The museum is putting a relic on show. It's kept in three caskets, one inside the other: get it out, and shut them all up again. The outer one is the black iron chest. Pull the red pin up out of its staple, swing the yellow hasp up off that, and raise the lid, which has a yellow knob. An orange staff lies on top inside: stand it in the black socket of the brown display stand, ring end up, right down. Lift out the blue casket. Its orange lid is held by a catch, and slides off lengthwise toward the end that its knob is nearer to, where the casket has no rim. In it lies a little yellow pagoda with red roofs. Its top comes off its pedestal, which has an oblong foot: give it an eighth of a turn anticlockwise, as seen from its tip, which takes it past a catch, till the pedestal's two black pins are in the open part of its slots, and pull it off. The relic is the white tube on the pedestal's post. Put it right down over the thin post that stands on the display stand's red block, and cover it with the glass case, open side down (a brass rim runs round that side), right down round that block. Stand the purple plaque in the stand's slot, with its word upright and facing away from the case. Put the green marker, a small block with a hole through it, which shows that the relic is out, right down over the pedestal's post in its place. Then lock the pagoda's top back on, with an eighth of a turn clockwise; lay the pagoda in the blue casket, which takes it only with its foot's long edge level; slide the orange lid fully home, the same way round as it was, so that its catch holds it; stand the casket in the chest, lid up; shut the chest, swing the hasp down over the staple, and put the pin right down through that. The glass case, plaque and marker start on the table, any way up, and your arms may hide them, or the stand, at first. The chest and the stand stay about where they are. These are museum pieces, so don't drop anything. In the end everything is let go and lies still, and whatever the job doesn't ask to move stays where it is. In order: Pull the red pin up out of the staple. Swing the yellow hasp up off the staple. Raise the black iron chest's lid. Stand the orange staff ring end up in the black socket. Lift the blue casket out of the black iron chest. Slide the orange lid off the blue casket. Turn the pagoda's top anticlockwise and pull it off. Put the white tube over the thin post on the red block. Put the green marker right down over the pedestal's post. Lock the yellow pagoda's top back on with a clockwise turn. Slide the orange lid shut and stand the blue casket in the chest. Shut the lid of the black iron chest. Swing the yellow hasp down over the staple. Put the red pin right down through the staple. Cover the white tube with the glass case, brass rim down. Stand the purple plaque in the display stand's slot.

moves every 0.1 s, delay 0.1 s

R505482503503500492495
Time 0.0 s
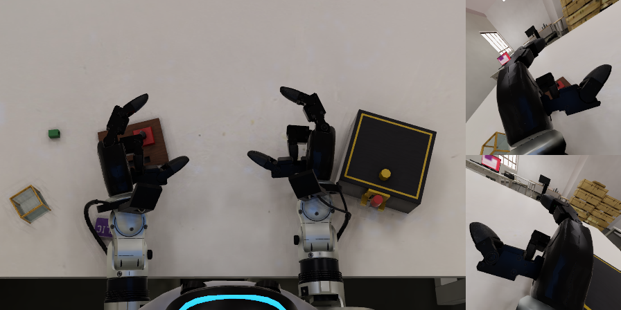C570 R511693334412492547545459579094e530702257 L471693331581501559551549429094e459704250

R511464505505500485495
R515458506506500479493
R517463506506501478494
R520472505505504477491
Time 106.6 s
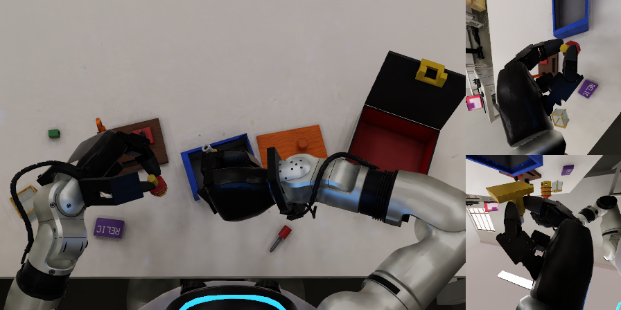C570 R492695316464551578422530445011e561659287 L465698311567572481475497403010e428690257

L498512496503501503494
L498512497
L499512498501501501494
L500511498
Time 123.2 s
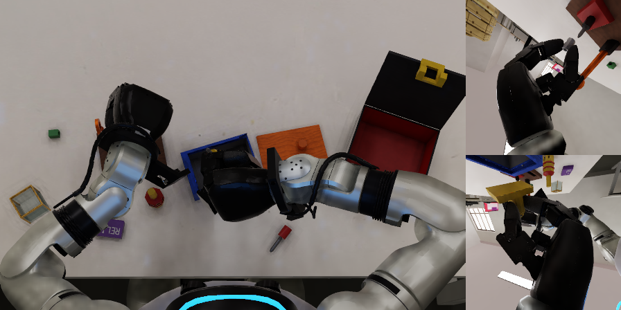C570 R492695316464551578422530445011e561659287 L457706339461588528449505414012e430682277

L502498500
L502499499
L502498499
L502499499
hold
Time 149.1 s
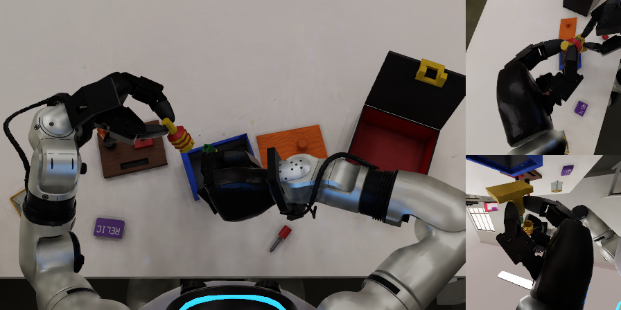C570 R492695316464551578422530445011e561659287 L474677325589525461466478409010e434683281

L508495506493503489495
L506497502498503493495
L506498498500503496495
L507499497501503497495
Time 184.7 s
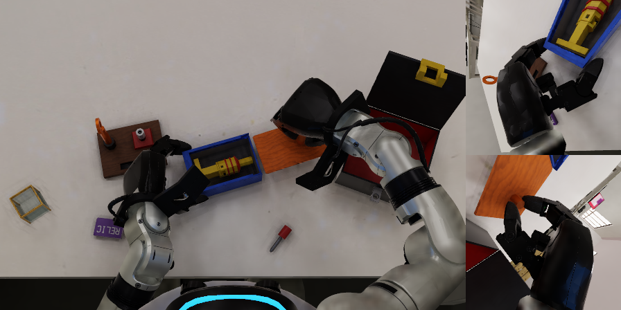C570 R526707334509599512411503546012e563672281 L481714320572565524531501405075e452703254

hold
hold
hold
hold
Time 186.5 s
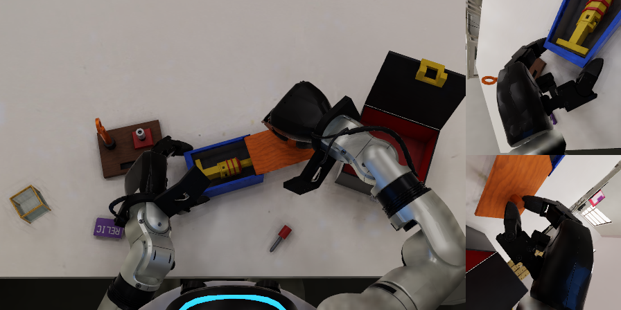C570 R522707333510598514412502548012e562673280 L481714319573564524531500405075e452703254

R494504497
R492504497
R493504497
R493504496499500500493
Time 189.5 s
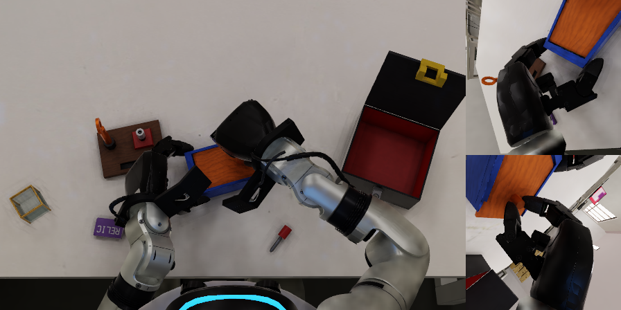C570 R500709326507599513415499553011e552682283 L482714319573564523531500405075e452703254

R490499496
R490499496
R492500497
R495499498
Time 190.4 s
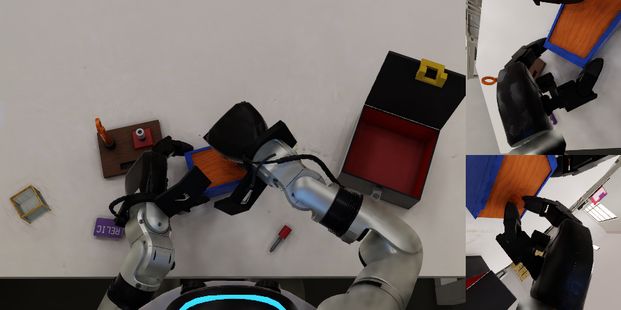C570 R498709325508599513416500554011e551683283 L481714319573564523531500405075e452703254

R497499498
R497499498 L500500500500501500523
R497499498 L500500500500500500523
R497499498 L500500500500500500515
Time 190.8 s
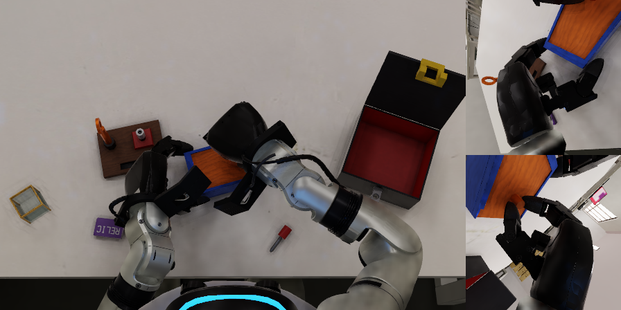C570 R497709325508599513415500553011e551683283 L482714319573564523531500405078e452703254

L499501500500500500511
R502499502 L499501500500500500508
R502499502 L499501500500500500507
R502499502 L500502499499500500506
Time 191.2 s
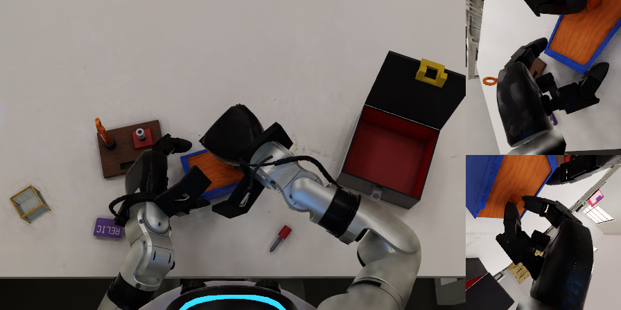C570 R497709324508599513414500552011e550683283 L482714320573564524530501405087e452703254

R502499502 L500502499499500500505
R501500502 L500502499499500500505
R501500501 L494490498500500500505
L487478496500500500505
R501493501 L484465498502501501500
R500487501 L484460502504501503500
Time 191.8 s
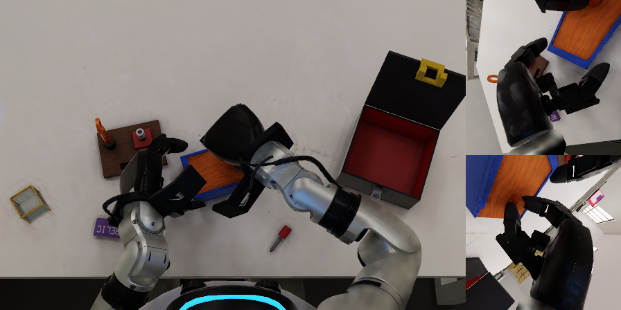C570 R497709325508599513415500552011e550683284 L480710318574564521529499404088e449702256

R500485500 L484466504505499503500
R501475499501501502494 L486460513508501506500
R505465499500502502494 L487450522513504509500
R516465498500506503494 L484449526515503511496e486476537
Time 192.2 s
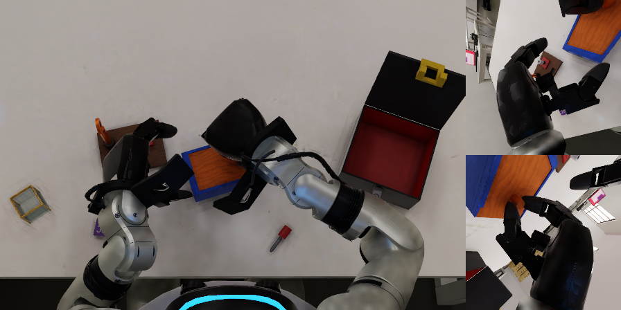C570 R498703325509599513415501553011e552681284 L476697321571567522524507403088e443698265

R526471498499509503494 L483458522512502509500e492482523
R532476497499512504494 L480463522512501508500
R521483498499508504494 L483472517509500506500
R523486499499508503494 L481473516509500506494
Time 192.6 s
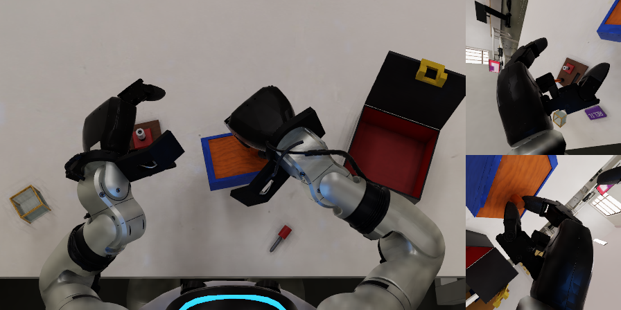C570 R507693324508599511422500562011e557677283 L472683328566570527516522404088e438691275

R530488500499509502494 L479471516508501507494
R538488500499512502494 L475466518509502508495
R525490500500508502494 L482476513506501504500
R525491500500507502494 L477481509505499504491
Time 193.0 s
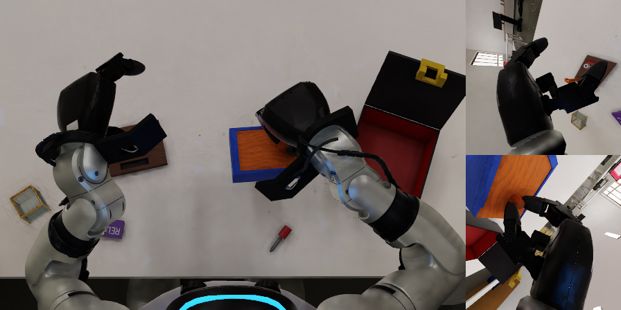C570 R518689324508599509430500571011e563675278 L465674333560573533511533406084e435686278

R531492500500509502494 L469482507504498505492
R540492500500511501494 L461480507504497507494
R526492501501507501494 L472485505503498504500
R527493501501507501494 L471494500500496504492
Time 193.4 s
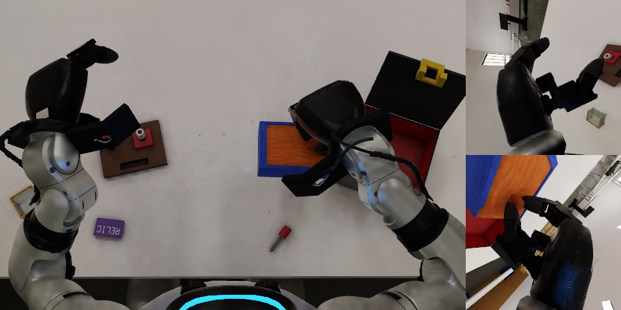C570 R529687324508599507438500578011e568672272 L455669336554576536510537408077e430683276

R533495501501509501494 L466501496498494505492
R542496500500511500494 L458504494496492506494
R528494501501508500494e509486485 L471500497498494503500
R529495501501508500494e508485485 L472503494497493503493
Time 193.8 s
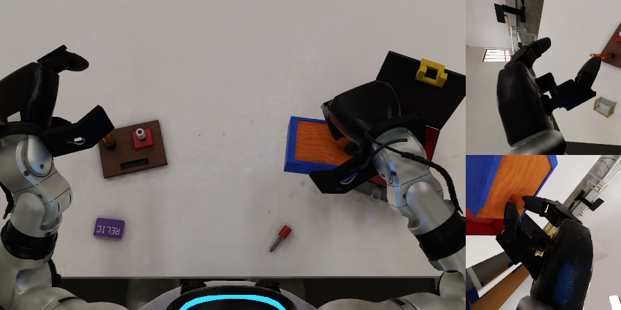C570 R540686324509599505445500584011e571668266 L445671334547581536513534407070e426682271

R534497500501509500494 L470509490496491503494
R542499499501511499494 L464514486494490505495
R530495501502508499494 L474506491497493503500
R530496502503508499494 L475506490497492503494
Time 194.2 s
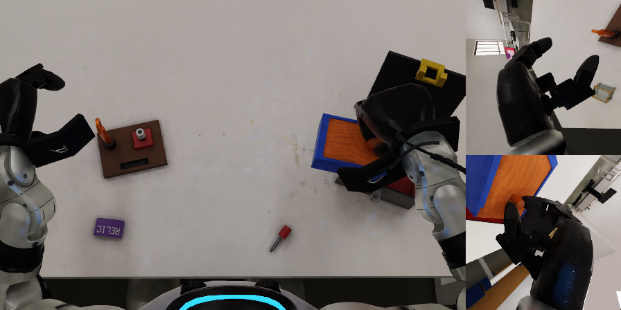C570 R551686323511599504454502589011e574664261 L436677330540586533520527406066e424682265

R535499502502509498494 L473511487495490503494
R544502501501511497494 L468517483493488504500
R532499502502508498494 L476507489497491504500
R518503502502505499494 L476507488498490505495
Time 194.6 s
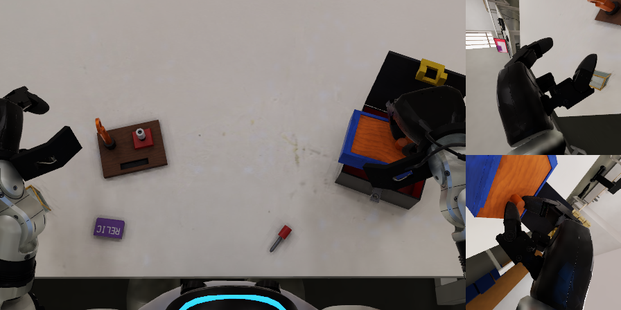C570 R562687323514599504463502593011e575662258 L429684325536589527527518405061e422683259

R508508502502502499494 L473511485496488506495
R507512501 L469516481494486506506
R507511500 L470517481495486506500
R506505500 L472519480496486506500
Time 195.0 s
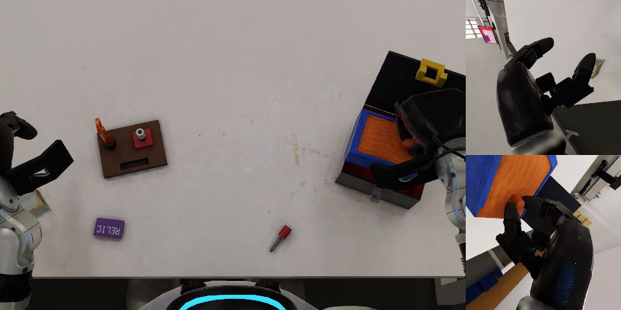C570 R564690324513599505465500593011e575663257 L422692318531593521536509407058e422684253

R505501500 L475518481497486506500
R505500500 L480509488499489505500
R504500500 L482506490499491505500
R504500500 L483507490499492505500
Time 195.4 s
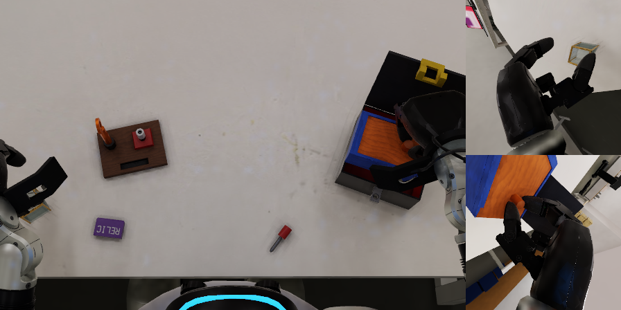C570 R565691324513599505465500594011e575663257 L417700312527595518547503412058e423685247

R504500500 L483509490498492505500
R503499500 L484506492499492505500
R502499500 L485504493499493504500
L486503494500494504500
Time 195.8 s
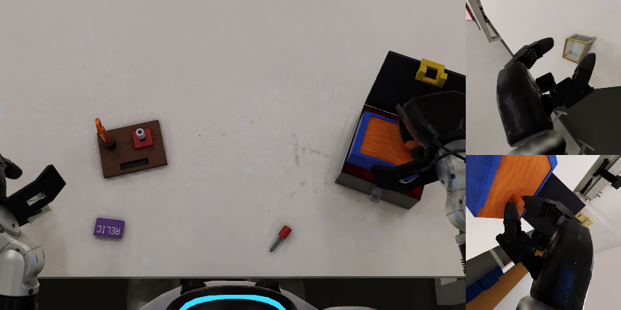C570 R565691324514599505465500594011e575663256 L415704308526595516552500414058e424686245

L487502495500494504500
L487501496500495505500
L487500496500495505500
L487501495499495505500
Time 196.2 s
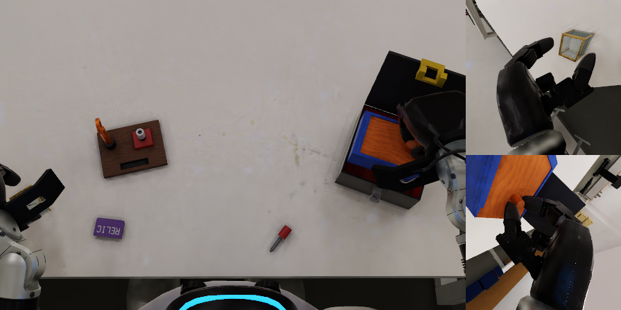C570 R566691324514599505466500594011e575663256 L414707307525596515554499416058e425687243

L488499496500496504500
L489497498501496504500
L490496499501497504500
L490494499501497504500
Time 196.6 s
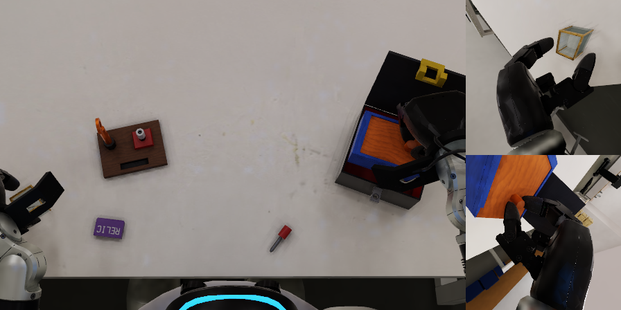C570 R566691324514599505466500594011e575663256 L413708306525596514556498417058e425687243

L490494499501497504500
L491494500501497504500
L492495500501498504500
L495497500
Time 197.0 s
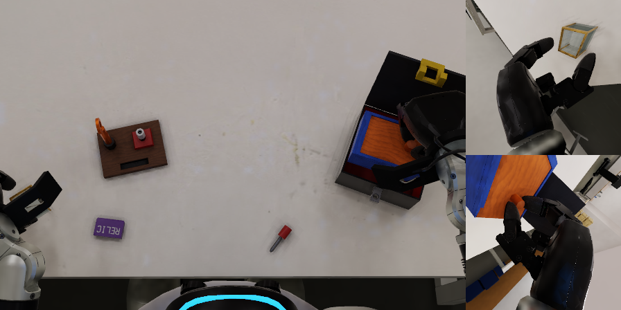C570 R566691324514599505466500594011e575663256 L412708306522596515557499418058e425687243

L497498500
hold
hold
hold
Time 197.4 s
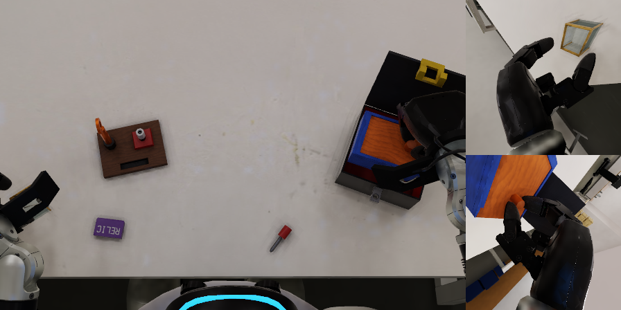C570 R566691324514599505466500594011e575663256 L411707306521597515558501418058e425687243

hold
R501502499
R501504498500501501494
R502505497
R502504498500502501494
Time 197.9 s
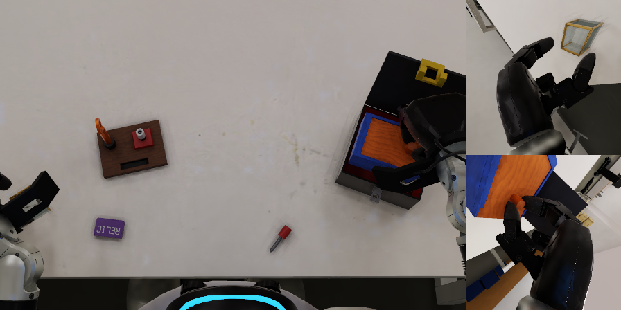C570 R566692323514599504466501594011e575663256 L411707305520597515558501418058e425687243

R501505499
R499506500
R499508500
R499509500
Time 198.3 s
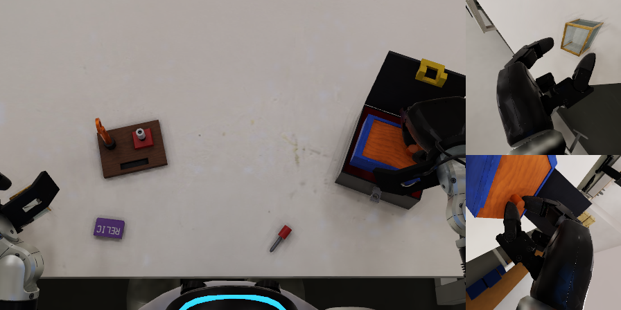C570 R567693323514599505468500595011e575664255 L411707305520597515558501418058e425687243

R499510500
R499511500
R500508499
R500504500
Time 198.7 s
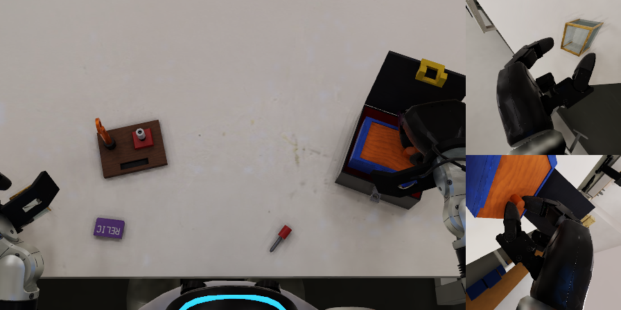C570 R567696323514599505468500595011e574665255 L411707305520597515558501418058e425687243

R500502500
R499502500
R499502500
hold
R499507500
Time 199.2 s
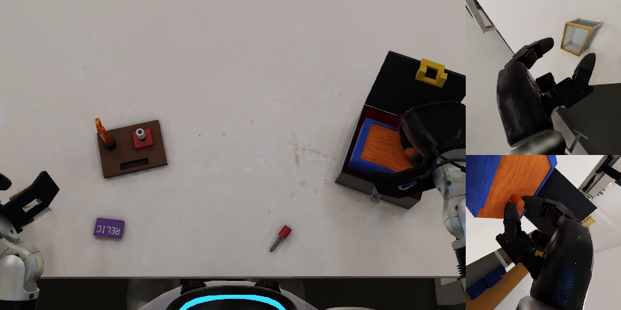C570 R567696323514599504468500595011e574666255 L411707305520597515558501418058e425687243

R498512501
R499517501
R499518501
R500513500
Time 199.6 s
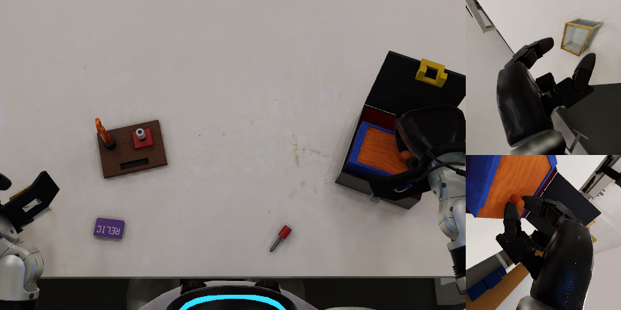C570 R566701323513599504468500595011e574668255 L411707305520597515558501418058e425687243

R500511500
R500511500
R500512500
R499510500
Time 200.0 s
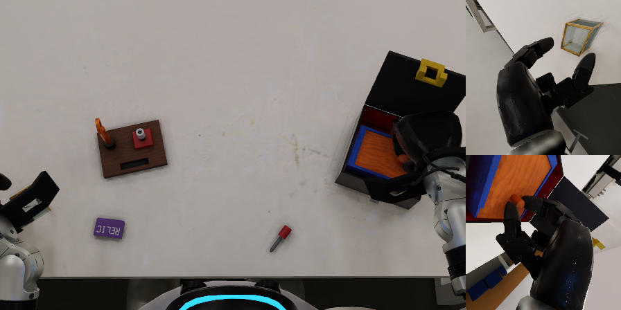C570 R566705323513599505468500595011e573670255 L411707305520597515558501418058e425687243

R499509500
R499508501
R497505501
R495503502
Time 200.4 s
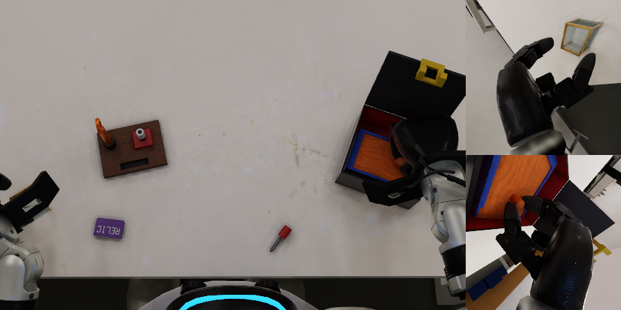C570 R566708323514599504468500595011e573671256 L411707305520597515558501418058e425687243

R495502501
R496502500
R497502499
R497501499
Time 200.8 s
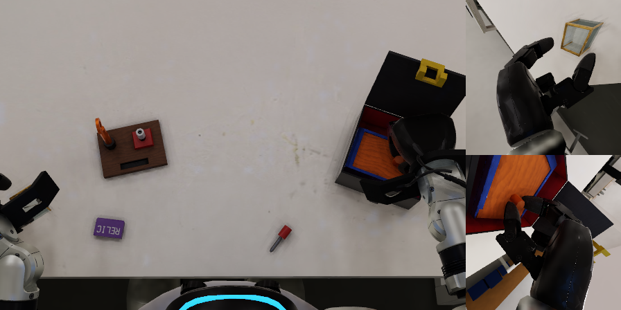C570 R566708324514599505468500595011e573672256 L411707305520597515558501418058e425687243

R497502499
R497502499
R497501499
R498501499
R498501499
hold
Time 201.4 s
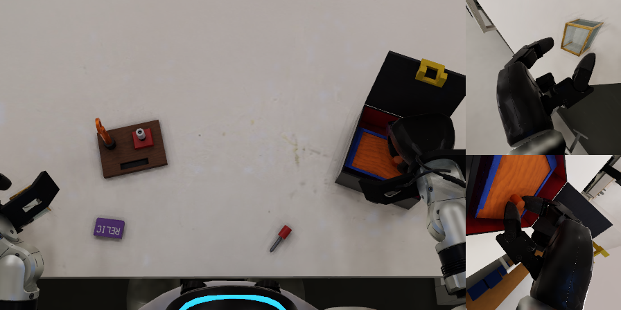C570 R565708324514599505468500595011e573672256 L411707305520597515558501418058e425687243

hold
R499501499500499501524
R499501499500499501524
R499501499500499501516
R503500500500501500511
R503500500500501500508
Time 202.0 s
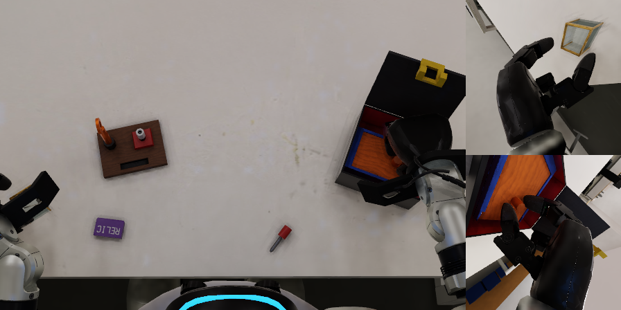C570 R565708323513599505466500594020e573672256 L411707305520597515558501418058e425687243

R503500500500501499507
R502499500500501500506
R502499500500501500505
R501500500500500500505
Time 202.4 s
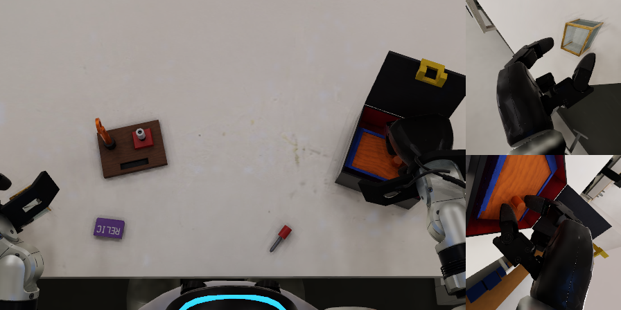C570 R565708323514599505467500594023e573672256 L411707305520597515558501418058e425687243

R499486500500500500505
R497472499500500500505
R489457498506497502507
R484451498511494504507
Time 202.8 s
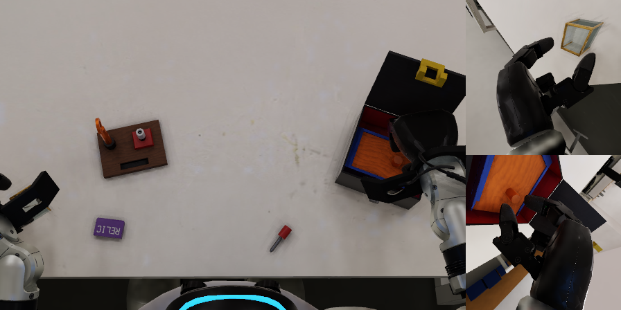C570 R565703323514599505467500594024e573669255 L411707305520597515558501418058e425687243

R481448500516490504509
R481446503519488504509
R482448505520487503511
R484451506520487501509
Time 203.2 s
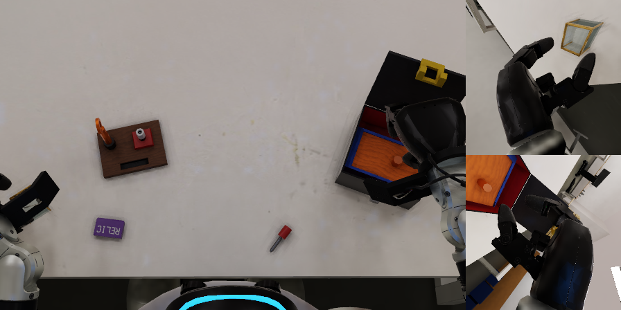C570 R560686323508597523458483589028e575664252 L411707305520597515558501418058e425687243

R486455507519487499511
R488458506518487497510
R491462506517487494511
R494465506516487493510
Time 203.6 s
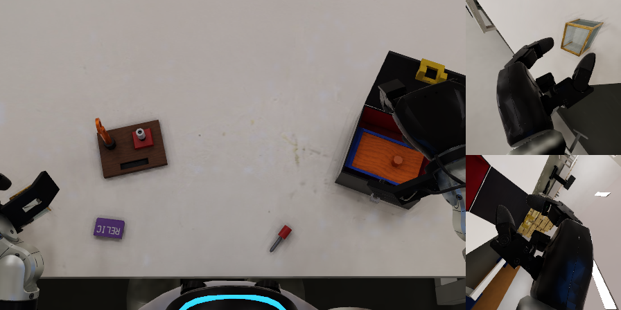C570 R555670325504589546444464575034e575663252 L411707305520597515558501418058e425687243

R498472507514488490511
R500477507513488488510
R504484507511489485512
R507491507509490484510
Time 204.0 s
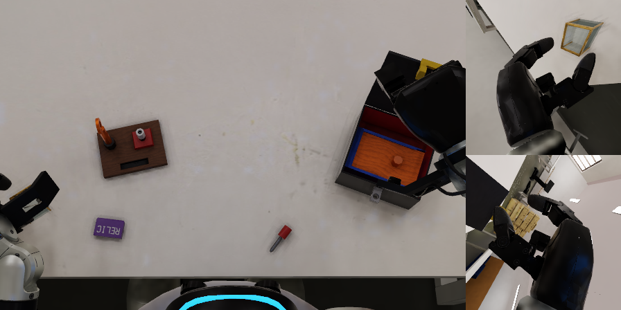C570 R553659328506578562429459557040e575659254 L411707305520597515558501418058e425687243

R511497507506491482511
R514501507504492481510
R517507508502493481510
R519512508500495482509
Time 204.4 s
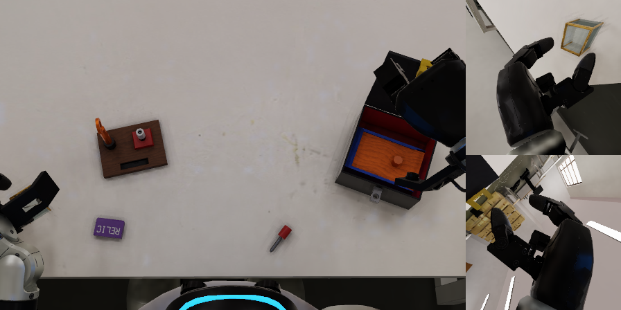C570 R556657330514569571415472544046e575654257 L411707305520597515558501418058e425687243

R516512505498498487508e499492505
R514513504497499490506
R511511504498500492506
R510509504499500493505
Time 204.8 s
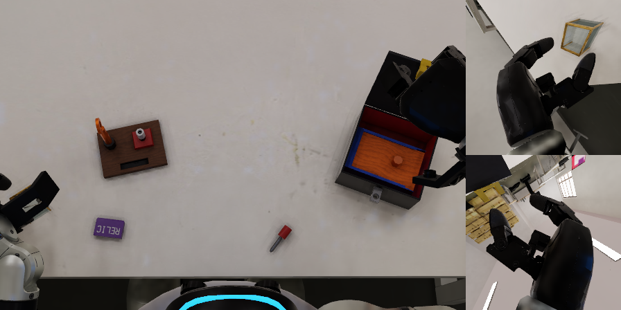C570 R560659332522566572409487540049e575651259 L411707305520597515558501418058e425687243

R509509503498500494505
R508507503498500495505
R508506504499500496505
R508507503499500495505
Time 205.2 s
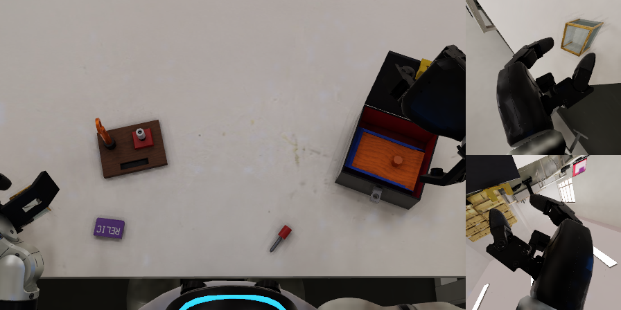C570 R563662333526565571408494539049e574652261 L411707305520597515558501418058e425687243

R506505503499500497505
R503503502499500499505
R502502501500500500505
R501501500500501500505
